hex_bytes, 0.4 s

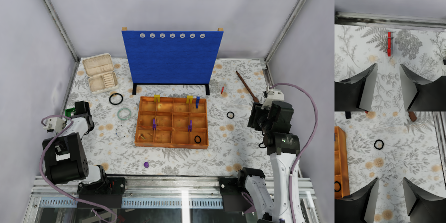R 362 758 403, 11 60 80, 99 1 -14, 41. L -453 919 376, -81 59 -4, -6 0 100, 39. Camera 981, 0 87 50, 100 0 0

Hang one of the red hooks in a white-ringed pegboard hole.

8008008008008008008F67D380887D8057F47E796E
